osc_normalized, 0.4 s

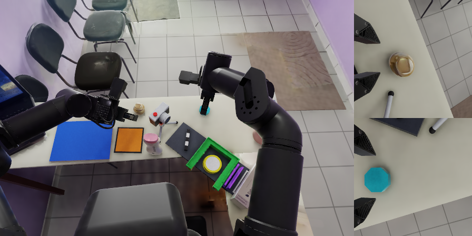R 569 -222 53, 0 0 -100, 95 -31 0, 71. L 535 128 48, 35 -20 -92, -41 -91 5, 50. Camera 81 -72 919, 45 -2 -89, -4 -100 0

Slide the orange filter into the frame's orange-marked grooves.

[0.000, 0.000, 0.000, 0.000, 0.000, 0.000, -0.40, -0.040, 0.003, -0.019, 0.041, 0.084, 0.192, 0.04]
